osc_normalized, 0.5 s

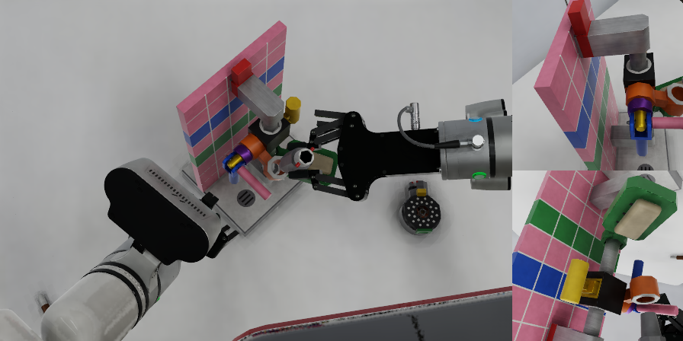R 324 -29 243, 20 93 -31, -96 12 -26, 22. L 317 76 172, 57 -39 -73, -70 -69 -18, 0. Camera 100 55 831, 35 -6 -93, -16 -99 0

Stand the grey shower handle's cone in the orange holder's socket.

[0.010, 0.012, -0.038, 0.000, 0.000, 0.000, 1.00, 0.000, 0.000, 0.000, 0.000, 0.000, 0.000, 1.00]
